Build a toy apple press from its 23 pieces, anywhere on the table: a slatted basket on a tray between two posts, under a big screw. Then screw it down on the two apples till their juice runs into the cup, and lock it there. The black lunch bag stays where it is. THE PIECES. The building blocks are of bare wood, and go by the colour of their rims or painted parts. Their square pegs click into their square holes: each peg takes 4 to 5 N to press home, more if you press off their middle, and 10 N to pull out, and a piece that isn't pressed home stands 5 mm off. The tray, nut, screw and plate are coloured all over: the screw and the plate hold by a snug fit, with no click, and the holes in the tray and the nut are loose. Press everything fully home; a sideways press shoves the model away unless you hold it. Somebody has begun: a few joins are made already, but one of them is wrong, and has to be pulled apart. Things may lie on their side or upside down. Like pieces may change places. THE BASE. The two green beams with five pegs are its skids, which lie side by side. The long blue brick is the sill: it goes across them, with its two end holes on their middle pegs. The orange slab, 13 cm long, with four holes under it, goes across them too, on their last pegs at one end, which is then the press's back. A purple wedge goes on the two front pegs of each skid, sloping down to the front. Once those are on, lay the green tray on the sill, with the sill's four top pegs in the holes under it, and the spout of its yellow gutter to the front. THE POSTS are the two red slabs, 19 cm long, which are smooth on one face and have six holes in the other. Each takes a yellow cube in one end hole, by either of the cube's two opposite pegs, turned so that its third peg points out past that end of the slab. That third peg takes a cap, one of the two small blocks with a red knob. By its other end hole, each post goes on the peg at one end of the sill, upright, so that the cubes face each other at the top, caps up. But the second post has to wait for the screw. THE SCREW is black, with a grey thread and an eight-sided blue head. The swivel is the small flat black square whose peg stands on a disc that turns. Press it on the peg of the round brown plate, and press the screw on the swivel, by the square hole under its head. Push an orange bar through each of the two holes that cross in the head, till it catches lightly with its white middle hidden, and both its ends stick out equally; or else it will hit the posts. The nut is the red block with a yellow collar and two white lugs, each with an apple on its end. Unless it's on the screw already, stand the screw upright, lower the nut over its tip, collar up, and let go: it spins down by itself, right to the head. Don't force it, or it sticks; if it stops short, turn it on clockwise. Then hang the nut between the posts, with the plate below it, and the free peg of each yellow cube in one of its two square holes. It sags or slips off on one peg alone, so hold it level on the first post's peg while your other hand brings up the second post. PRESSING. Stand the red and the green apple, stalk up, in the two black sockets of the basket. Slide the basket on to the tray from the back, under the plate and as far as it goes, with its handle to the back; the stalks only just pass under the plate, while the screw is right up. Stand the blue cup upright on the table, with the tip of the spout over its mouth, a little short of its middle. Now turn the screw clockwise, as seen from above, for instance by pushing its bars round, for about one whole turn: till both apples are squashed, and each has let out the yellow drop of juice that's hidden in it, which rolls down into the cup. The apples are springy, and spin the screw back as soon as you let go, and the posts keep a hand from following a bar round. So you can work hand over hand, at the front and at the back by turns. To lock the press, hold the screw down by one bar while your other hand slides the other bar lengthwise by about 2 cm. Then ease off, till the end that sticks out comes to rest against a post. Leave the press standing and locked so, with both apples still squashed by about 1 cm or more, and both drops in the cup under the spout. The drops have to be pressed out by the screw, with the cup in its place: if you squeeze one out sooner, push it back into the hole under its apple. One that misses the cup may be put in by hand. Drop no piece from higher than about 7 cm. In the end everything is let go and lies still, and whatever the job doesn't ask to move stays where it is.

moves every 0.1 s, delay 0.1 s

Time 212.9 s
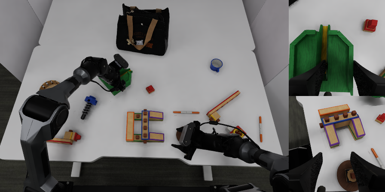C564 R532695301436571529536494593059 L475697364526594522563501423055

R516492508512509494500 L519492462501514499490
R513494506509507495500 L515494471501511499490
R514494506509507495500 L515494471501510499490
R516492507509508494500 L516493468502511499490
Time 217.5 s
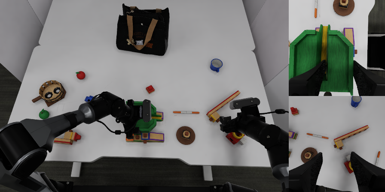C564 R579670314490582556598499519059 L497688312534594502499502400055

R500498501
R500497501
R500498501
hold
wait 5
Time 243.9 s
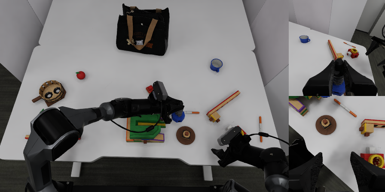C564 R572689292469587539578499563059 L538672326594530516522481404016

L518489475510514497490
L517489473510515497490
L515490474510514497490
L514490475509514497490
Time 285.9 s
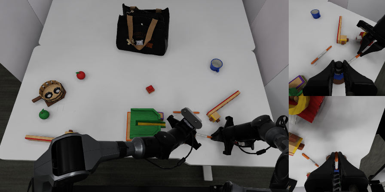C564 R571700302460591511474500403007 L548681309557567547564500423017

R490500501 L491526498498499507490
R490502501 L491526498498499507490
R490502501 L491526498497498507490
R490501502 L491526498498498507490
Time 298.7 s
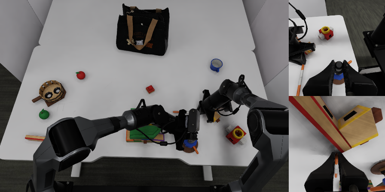C564 R563711334473596501498500400007 L550681299574567488483501401017

R499503499
R499503499
R500490498
R502477497
R510467493500495502494
R518460489500491504494
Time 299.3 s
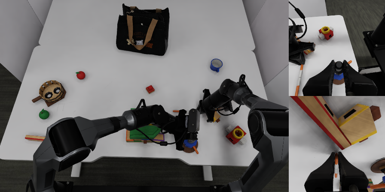C564 R563709334473596502497501400007 L550681299574567488483501401017

R519466490500490504494
R524470487501488504494 L499507499500501502490
R528472483501485503494 L497512498500501503490
R527475484501486503494 L496514497499501504490
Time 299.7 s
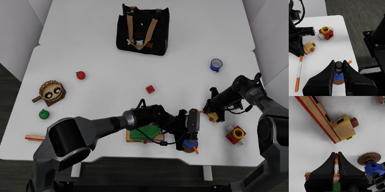C564 R569699330468595499508502400007 L550681299574567488483501401017

R529487480500484500494 L494520496499502505490
R530497477500482498494 L492525495499502507490
R524501480500485498494 L492526495499502507490
R521505480499487497494 L492525495499502506490
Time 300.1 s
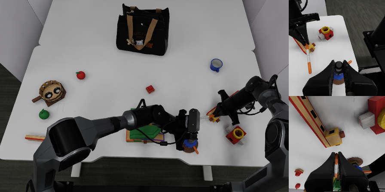C564 R578697324468595495525503403007 L550681299574567488483501401017

R518507482499488497494 L492524495499502506490
R517508483499489496494 L492524495499502506490
R514505489500493497494 L492525495499502506490
R509505491501495497494 L492525495499502506490
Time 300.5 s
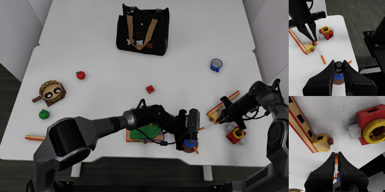C564 R582700319471595489537501407007 L550681299574567488483500401017

R506505491501496497494 L492524495499502506490
R504505491501496497494 L492525495499502506490
R503502494501497498494 L492525495499502506490
R500500497 L492525495499502506490
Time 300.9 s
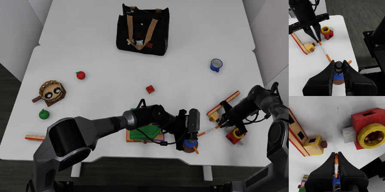C564 R583703315473596488540500409007 L550681299574567488483500401017

R498499498 L492525495499503506490
R496498497 L492525495499503506490
R495498497 L492524495499502506490
R496498498 L492525496499502506490
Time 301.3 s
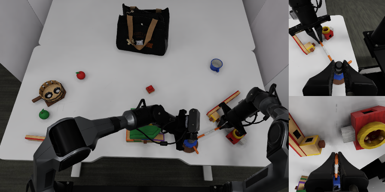C564 R582704314474596488542500409007 L550681299574567488483501401017

R498497499 L492525495499502506490
R500496500 L492524495499502506490
R501496501 L492525495499502506490
R501496501 L492525495499502506490
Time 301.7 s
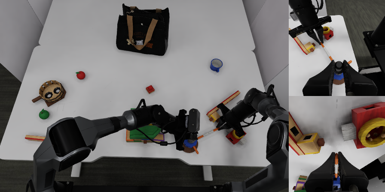C564 R581704314474596488543500410007 L550681299574567488483501401017

R501496501 L492525495499502506490
R501496501 L492525495499502507490
R501496501 L492525495499502506490
R501497501 L492524495499502506490
R501498500 L492524495499502506490
L492525495499502506490
L492525495499502506490
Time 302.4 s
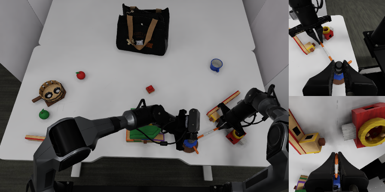C564 R581703314475596489542500409007 L550681299574567488483501401017

R499498501499499500494 L492525495499502506490
R498498502498498500494 L492525495499502506490
R499498502 L492525495499502506490
L492525495499502507490
L492525495499502507490
R501500498 L492524495498502506490
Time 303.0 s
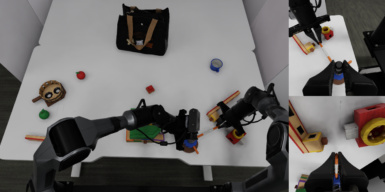C564 R581703315475596489543501410007 L550681299574567488483501401017

R501500498 L492524495499502506490
L492524495499502506490
L492524495499502506490
L492524495499502506490
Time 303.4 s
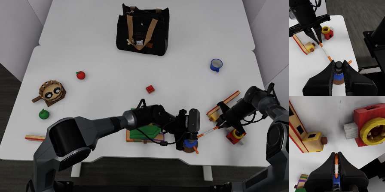C564 R581702315475596488543500410007 L550681299574567488483500401017

L492524495499502506490
L492524495499502506490
L492525495499502506490
L492524495499502506490
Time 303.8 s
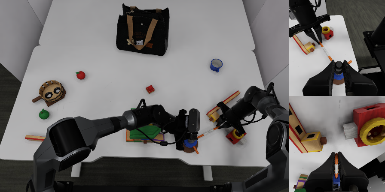C564 R581703315475596487544499410007 L550681299574567488483500401017

L492524495499502506490
R500501501 L492525495499502506490
R500501503501500501494 L492525495499502506490
R500501502 L492524495499502506490
R500500502 L492525495499502506490
L492525495499502506490
L491525495499503506490
L491525495499503506490
L492525495499502506490
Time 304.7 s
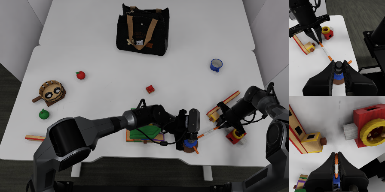C564 R581703315475596487544499410007 L550681299573567488483501401017

L492525495499502506490
L492525495499502506490
L492525495499502506490
L492525495499502506490
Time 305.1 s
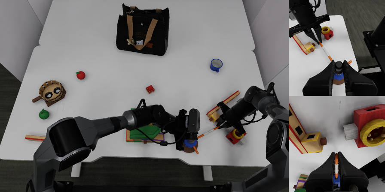C564 R581703315474596487544499410007 L550681299573567488483501401017

R498499501502501499494 L492525495499502506490
R497498501502502499494 L491525495499502506490
R496498500502502499494 L492525495499502506490
R494498498 L491525495499502507490
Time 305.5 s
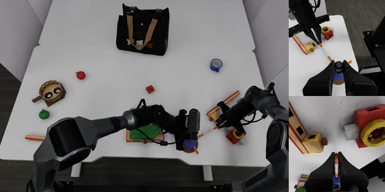C564 R581703315474596488543500410007 L550681299573567488483501401017

R494498497 L491525495499502506490
R494498497 L492524495498502506490
R494499497 L492524495498502506490
R493500497 L492525495499502506490
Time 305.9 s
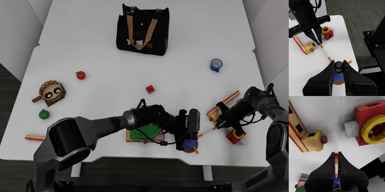C564 R580703315474596488543500410007 L550681299573567488483501402017

R492499497 L492524496499502506490
R492498496 L492524496499502506490
R491498496 L492525495499502506490
R489500495 L492525495499502506490
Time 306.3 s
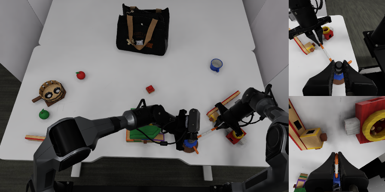C564 R578703314475596488543501410007 L550681299573567488483501402017

R491500496 L492525496499502506490
R491499497 L492525495499502506490
R491498497 L492525495499502506490
R491497496 L492525495499502506490
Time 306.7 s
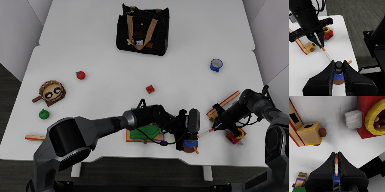C564 R576703312475596488543500410007 L550681299573567488483501402017

R491498496 L492525495499502506490
R491500496 L491525495499502506490
R491501496 L492524495499502506490
R490499496 L492525495499502507490
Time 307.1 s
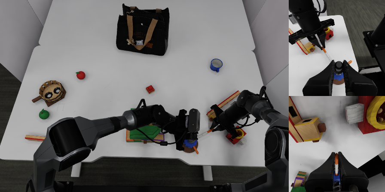C564 R574703312475596489543501410007 L550681299574567488483501402017

R488499495 L491525495499502507490
R487499494 L492524495498502506490
R487499494 L492524495499502506490
R487500494 L492525495499502506490
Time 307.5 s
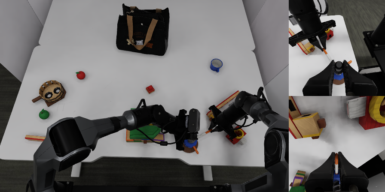C564 R572703311476596489544501410007 L550681299573567488483501401017

R488501494 L492525495499502506490
R488500495 L492524495499502506490
R488499494 L492525495499502506490
R488498494 L492525495499502506490
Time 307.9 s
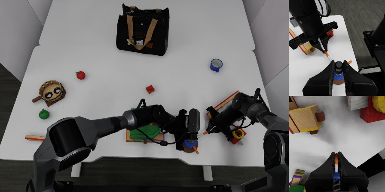C564 R570703310476596489544500410007 L550681299573567488483501401017

R488499494 L492524495499502506490
R488500495 L491525495499502506490
R489501496 L491525495499502506490
R489499496 L491525495499502506490
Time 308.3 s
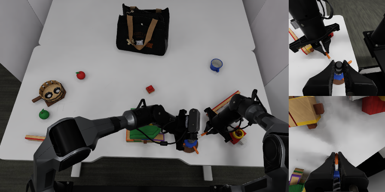C564 R567703308476596489544500410007 L550681299573567488483501401017

R488498495 L491525495499502506490
R490498495 L491525494499502507490
R490500496 L491525495499502506490
R489501496 L492525494498502506490
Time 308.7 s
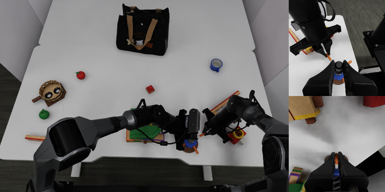C564 R565703307476596488544500410007 L550681299573567488483501401017

R490500496 L492524494498502506490
R490499495 L491525494499502506490
R491499495 L492525495499502506490
R491499496 L492525495499502506490
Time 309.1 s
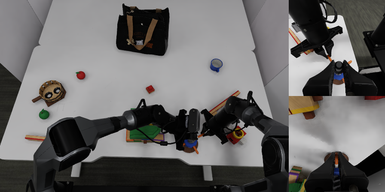C564 R564703307476596488544500410007 L550681299573567488483501401017

R493499497 L491525494499502506490
R494499498 L491525495499502506490
R495499498 L491525495499502507490
R495499498 L491525494499502507490
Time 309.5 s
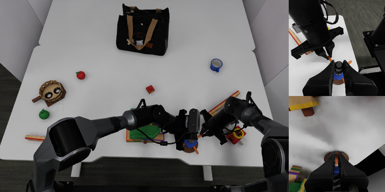C564 R563703306476596488543500410007 L550681299574567488483501401017

R495499499 L492524494498502506490
R495499499 L492524495499502506490
R495499499 L492525495499502506490
R495499499 L492525495499502506490
R495499499 L492524495499502506490
R496500499 L491525495499502506490
R498499500 L491525495499502506490
L491525495499502506490
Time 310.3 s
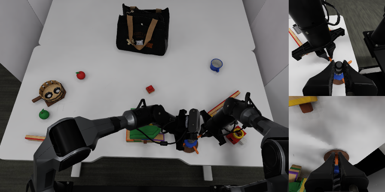C564 R562703306475596488543500410007 L550681299574567488483501401017

L491525494499502507490
L491525494499502507490
R499499500 L492525495498502506490
R497499500 L492525495499502506490
R498500500 L492525495499502506490
L492525495499502506490
R500500501500500500514 L492525495499502507490
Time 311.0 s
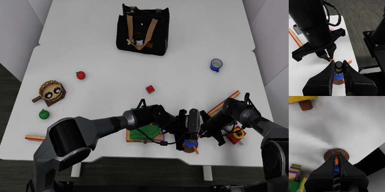C564 R561703305475596489543500410007 L550681299574567488483501401016

R500500500500500500514 L492525495499502507490
R500500500500500500510 L492525495498502506490
L492525495499502506490
R503500500 L492525495499502506490
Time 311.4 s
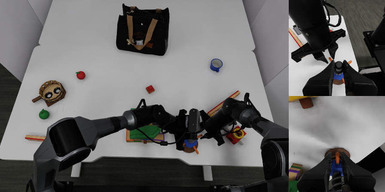C564 R560702306474596489542501409020 L550681299573567488483500401016

R503500500 L492525496499502506490
R502500500 L492525495499502506490
R507488502 L495512497500501503490
R512476503 L499499500500500501490
R519471503501496497505 L499491502500501500490
